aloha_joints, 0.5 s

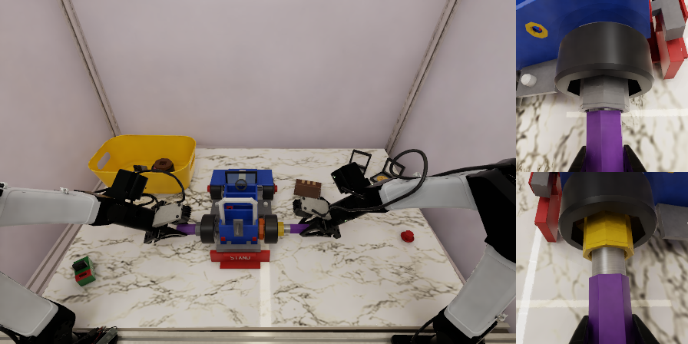R joints 28 98 53 -14 -38 -55, 283 -135 60, 6 73 -68, 99 1 10, 29. L joints -19 86 38 -9 38 66, 278 206 59, 23 -70 -67, -96 -4 -29, 28. Camera -161 -1 647, 76 0 -65, 0 -100 1
[-0.326, 1.507, 0.666, -0.156, 0.657, 1.143, 0.29, 0.494, 1.714, 0.917, -0.251, -0.668, -0.954, 0.31]

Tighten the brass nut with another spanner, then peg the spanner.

[-0.326, 1.507, 0.666, -0.156, 0.657, 1.143, 0.00, 0.484, 1.671, 0.880, -0.237, -0.625, -0.985, 0.00]
